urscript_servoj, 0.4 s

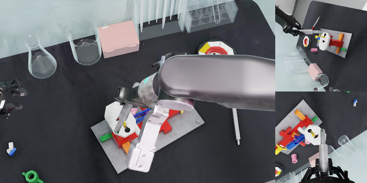R joints 122 24 -113 -99 15 4 56, 448 22 289, 33 26 -91, 31 88 36, 20. L joints -97 66 92 -76 -19 -49 -58, 496 254 318, 25 -71 -66, -44 53 -73, 28. Camera 93 86 1089, 42 -10 -90, -23 -97 0
servoj([2.1332, 0.4201, -1.9698, -1.7211, 0.2599, 0.0742, 0.9709]) # right
rq_move(182) # right
servoj([-1.6894, 1.1518, 1.5976, -1.3285, -0.3288, -0.8540, -1.0180]) # left
rq_move(151) # left

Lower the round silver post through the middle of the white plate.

servoj([2.1099, 0.3782, -1.9550, -1.5810, 0.0307, -0.4866, 0.9541]) # right
rq_move(255) # right
rq_move(154) # left
